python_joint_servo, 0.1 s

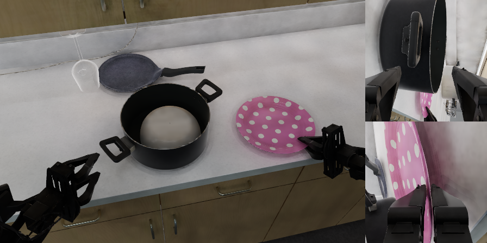R joints -36 57 16 118 57 -76, 476 -451 22, 87 27 -42, -39 -16 -91, 4. L joints -10 42 36 28 -68 -91, 459 106 127, 78 -58 -22, 15 -17 97, 55. Camera 48 7 709, 64 -16 -75, -25 -97 0
right.servo_j([-0.630, 1.002, 0.275, 2.059, 0.999, -1.326])
right.gripper.move(0.004)
left.servo_j([-0.182, 0.736, 0.632, 0.482, -1.192, -1.593])
left.gripper.move(0.055)

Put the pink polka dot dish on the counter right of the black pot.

right.servo_j([-0.634, 1.010, 0.273, 2.054, 1.006, -1.321])
right.gripper.move(0.015)
left.servo_j([-0.180, 0.727, 0.649, 0.482, -1.189, -1.580])
left.gripper.move(0.056)
